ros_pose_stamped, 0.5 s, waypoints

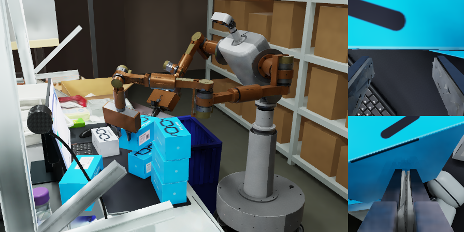R 526 115 675, 64 33 -70, 40 -91 -7, 0. L 696 271 669, -12 -33 -94, -68 71 -16, 39. Camera 979 1677 1279, -32 -88 -34, -94 34 0
right_pose: {position: {x: 0.5260, y: 0.1154, z: 0.6747}, orientation: {x: -0.904, y: -0.175, z: -0.373, w: 0.111}}
right_gripper: {position: 0.0000}
left_pose: {position: {x: 0.6960, y: 0.2712, z: 0.6688}, orientation: {x: 0.356, y: -0.917, z: 0.132, w: 0.118}}
left_gripper: {position: 0.0392}

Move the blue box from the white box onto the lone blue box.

right_pose: {position: {x: 0.5107, y: 0.1441, z: 0.6763}, orientation: {x: -0.907, y: -0.156, z: -0.378, w: 0.102}}
right_gripper: {position: 0.0004}
left_pose: {position: {x: 0.6883, y: 0.2825, z: 0.6695}, orientation: {x: 0.320, y: -0.930, z: 0.129, w: 0.127}}
left_gripper: {position: 0.0401}
